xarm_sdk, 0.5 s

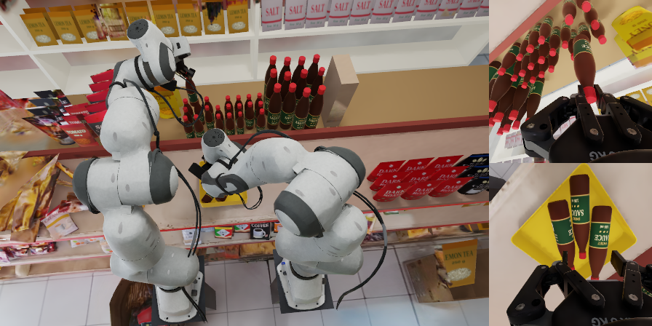R 383 54 135, 13 3 -99, 66 74 11, 68. L 692 144 385, 35 -24 -90, 57 82 0, 20. Camera -161 -16 1234, 47 -3 -88, -8 -100 -1
right.set_servo_cartesian([383.1, 54.3, 135.4, 173.5, 4.5, 137.6])
right.set_gripper_position(661)
left.set_servo_cartesian([692.3, 144.3, 384.7, 179.9, 25.3, 145.5])
left.set_gripper_position(191)

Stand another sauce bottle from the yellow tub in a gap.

right.set_servo_cartesian([381.5, 65.1, 128.2, 179.9, 9.9, 141.9])
right.set_gripper_position(657)
left.set_servo_cartesian([692.3, 144.3, 384.5, 179.9, 25.3, 145.5])
left.set_gripper_position(1)
